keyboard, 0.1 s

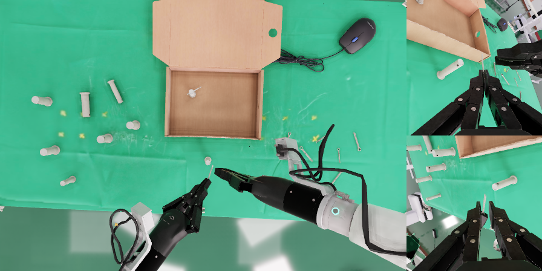R 30 747 -114, -71 69 16, 67 72 -15, 12. L -5 767 -144, 59 36 72, 67 -72 -19, 2. Camera 871, -1 100 -4, 100 1 0

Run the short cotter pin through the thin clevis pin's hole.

R> d1 f11 i6 q5 l2 L> a4 f1 i2 e1 j2 x2
